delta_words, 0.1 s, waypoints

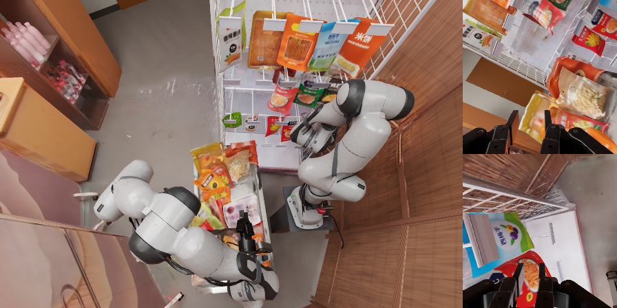R 504 1141 660, 16 92 35, -27 39 -88, 22. L 62 1003 164, -7 11 99, 48 87 -7, 35. Camera 1275, 1 91 42, 100 -1 0

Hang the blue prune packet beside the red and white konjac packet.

R up 5 near 2 tipaway 1 cw 1 tipright 1 open 1 L right 0 tipaway 0 close 1
